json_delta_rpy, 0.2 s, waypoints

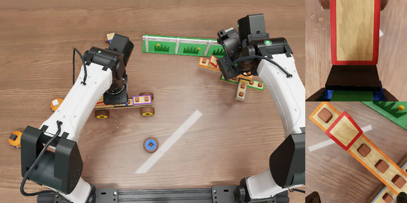R 396 -214 167, 35 4 -93, 40 -91 11, 58. L 315 138 134, 6 -1 -100, 100 4 6, 40. Camera 20 38 903, 33 -1 -94, -2 -100 0

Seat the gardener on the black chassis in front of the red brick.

{"right": {"position": {"x": -0.1, "y": 0.2, "z": -0.2}, "rotation": {"roll": 0.1, "pitch": 0.1, "yaw": 0.0}, "grip": 0.61}, "left": {"position": {"x": 1.6, "y": 5.5, "z": -9.5}, "rotation": {"roll": 0.6, "pitch": 1.7, "yaw": 0.0}, "grip": 0.00}}
